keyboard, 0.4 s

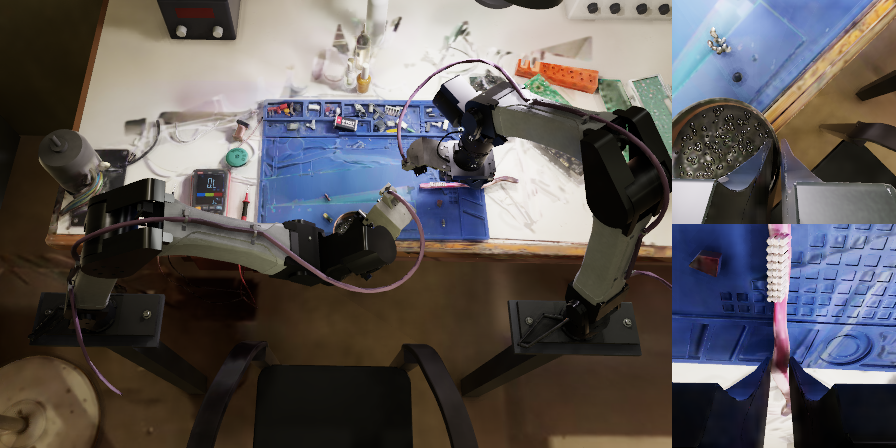R 277 983 519, -5 100 -3, -2 3 100, 14. L 76 949 372, 54 63 56, 69 6 -72, 6. Camera 1006, 1 92 40, 100 -1 0

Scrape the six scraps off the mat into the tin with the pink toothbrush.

R> d2 f3 s8 k1 x14 L> d34 f2 s32 e2 x6
